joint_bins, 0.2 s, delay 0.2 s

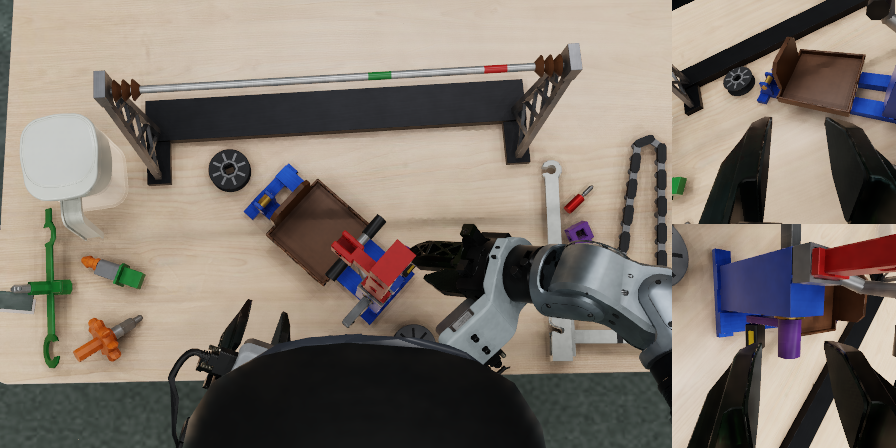R joints -22 -39 26 7 -50 -45 34, 203 -63 102, 14 69 -71, 49 58 65, 33. L joints 8 49 -62 -21 -12 -2 51, 151 87 108, 87 -19 -46, -32 -91 -25, 30. Camera 109 20 821, 18 0 -98, 2 -100 0

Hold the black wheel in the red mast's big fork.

128 128 128 128 128 129 128 106 117 114 146 124 94 162 140 97
